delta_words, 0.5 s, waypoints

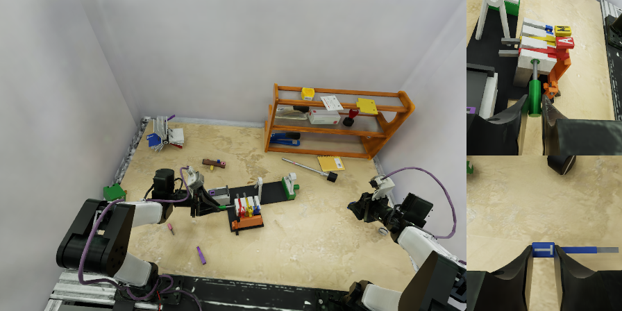R 446 736 359, -26 51 82, 96 7 26, 24. L -44 718 341, 99 15 7, 11 -30 -95, 14. Camera 819, 1 79 62, 100 -2 0

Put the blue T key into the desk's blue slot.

R left 86 up 11 near 30 tipnear 4 ccw 17 tipleft 1 close 14 L right 8 up 8 tipaway 5 close 14
